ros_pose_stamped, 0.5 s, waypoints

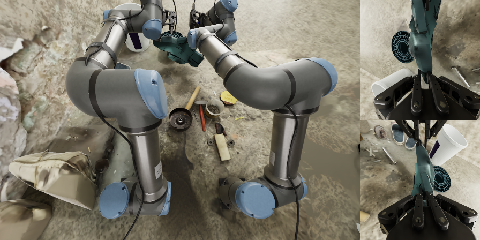R 848 -25 218, 29 57 -77, 94 -2 34, 9. L 844 144 238, 39 6 -92, -92 2 -39, 18. Camera 77 14 769, 40 0 -92, 0 -100 0
right_pose: {position: {x: 0.8477, y: -0.0252, z: 0.2175}, orientation: {x: -0.634, y: -0.696, z: -0.326, w: 0.089}}
right_gripper: {position: 0.0094}
left_pose: {position: {x: 0.8442, y: 0.1439, z: 0.2378}, orientation: {x: -0.689, y: 0.696, z: -0.119, w: 0.162}}
left_gripper: {position: 0.0182}

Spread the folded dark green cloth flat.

right_pose: {position: {x: 0.8448, y: -0.0161, z: 0.1972}, orientation: {x: -0.644, y: -0.689, z: -0.327, w: 0.062}}
right_gripper: {position: 0.0003}
left_pose: {position: {x: 0.8476, y: 0.1523, z: 0.2095}, orientation: {x: -0.682, y: 0.703, z: -0.128, w: 0.154}}
left_gripper: {position: 0.0000}
